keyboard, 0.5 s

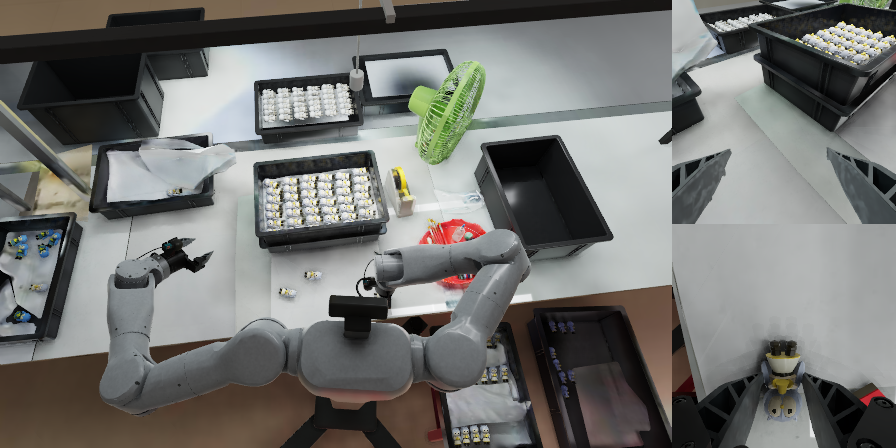R 155 1287 411, 0 100 1, -4 -1 100, 28. L -439 1128 519, 46 57 68, 83 -1 -55, 78. Camera 1305, 0 88 47, 100 0 0

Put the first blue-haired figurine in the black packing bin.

R> d2 r32 s1 x28
